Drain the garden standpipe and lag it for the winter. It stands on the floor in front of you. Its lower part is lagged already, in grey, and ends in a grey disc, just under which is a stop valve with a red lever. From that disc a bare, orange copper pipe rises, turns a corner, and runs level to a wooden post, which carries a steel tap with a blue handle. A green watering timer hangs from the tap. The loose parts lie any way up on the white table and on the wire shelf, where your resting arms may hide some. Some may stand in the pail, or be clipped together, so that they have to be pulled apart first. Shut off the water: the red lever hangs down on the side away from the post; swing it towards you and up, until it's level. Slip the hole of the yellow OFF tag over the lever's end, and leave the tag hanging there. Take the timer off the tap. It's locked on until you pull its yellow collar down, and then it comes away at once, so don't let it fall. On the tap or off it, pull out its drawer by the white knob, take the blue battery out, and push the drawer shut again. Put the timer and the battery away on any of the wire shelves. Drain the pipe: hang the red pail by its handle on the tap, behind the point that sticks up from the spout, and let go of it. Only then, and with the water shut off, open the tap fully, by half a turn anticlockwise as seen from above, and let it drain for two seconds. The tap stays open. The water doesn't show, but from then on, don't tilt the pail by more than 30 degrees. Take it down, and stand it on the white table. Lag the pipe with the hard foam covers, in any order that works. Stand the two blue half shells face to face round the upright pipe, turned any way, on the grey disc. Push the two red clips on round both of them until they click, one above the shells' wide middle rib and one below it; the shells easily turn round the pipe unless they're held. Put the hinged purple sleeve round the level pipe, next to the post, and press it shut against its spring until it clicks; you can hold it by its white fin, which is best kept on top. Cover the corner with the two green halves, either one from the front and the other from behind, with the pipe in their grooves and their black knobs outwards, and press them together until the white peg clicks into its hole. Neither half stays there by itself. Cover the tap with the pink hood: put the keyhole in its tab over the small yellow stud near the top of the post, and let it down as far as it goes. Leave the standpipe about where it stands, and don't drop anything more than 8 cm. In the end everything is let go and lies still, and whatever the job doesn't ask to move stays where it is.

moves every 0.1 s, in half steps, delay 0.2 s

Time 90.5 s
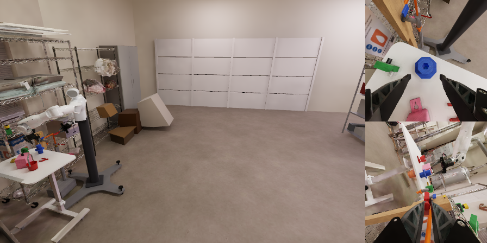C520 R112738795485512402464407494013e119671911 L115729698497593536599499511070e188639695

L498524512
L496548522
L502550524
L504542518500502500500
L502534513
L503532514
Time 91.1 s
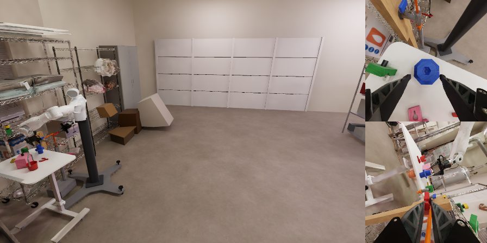C520 R112738795485512402464407494013e119671911 L114737702495593536599501511070e186641695

L501518509
L503506503
L502502501500502500460
L502502501500502500460
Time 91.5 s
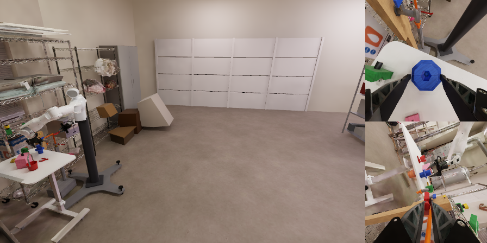C520 R112738795485512402464407494013e119671911 L114741704496593537599501511070e185642695

L502502501499500497460
L500500500498500499460
L501500498500500500460
L503500499500500500460
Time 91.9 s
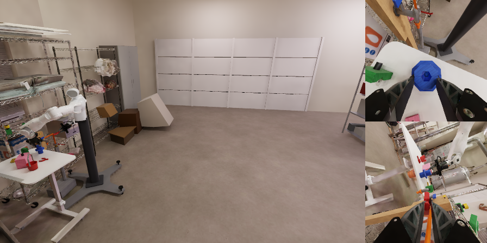C520 R112738795485512402464407494013e119671911 L114741704496593537599500510044e185642695

L500480489
L497460480
L490448475
L490448475
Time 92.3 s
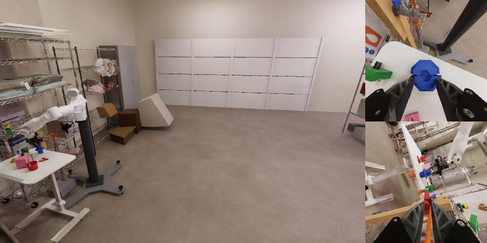C520 R112738795485512402464407494013e119671911 L115739702497593536600499510044e185642695

L493468485
L496488494
hold
hold
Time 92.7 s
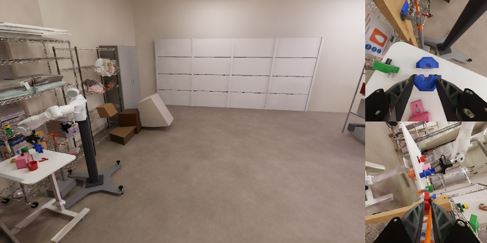C520 R112738795485512402464407494013e119670911 L114731699496593536599500510044e186640695

L497498501
L497498501
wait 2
R516490497501502498490 L479476494502494505490
R529478496501506496490 L460454487502488511490
R540470495502508494490 L449444481501486515490
R527478497 L470466489501490509490
R529476496501504496490 L469466497503488510490
